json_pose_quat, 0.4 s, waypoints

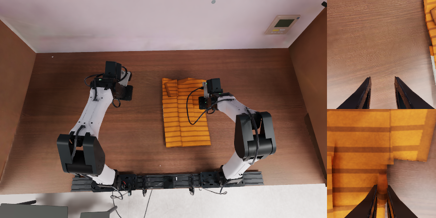R 390 -212 20, 33 3 -94, 5 -100 -2, 13. L 399 189 145, 33 -14 -93, -18 -98 8, 32. Camera 27 30 901, 36 -2 -93, -3 -100 1
{"right": {"position": [0.390, -0.212, 0.020], "rotation": [0.013, -0.985, -0.023, -0.169], "gripper": 0.013}, "left": {"position": [0.399, 0.189, 0.145], "rotation": [0.054, 0.980, -0.082, 0.172], "gripper": 0.032}}

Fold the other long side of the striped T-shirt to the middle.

{"right": {"gripper": 0.010}, "left": {"rotation": [0.054, 0.980, -0.082, 0.171]}}
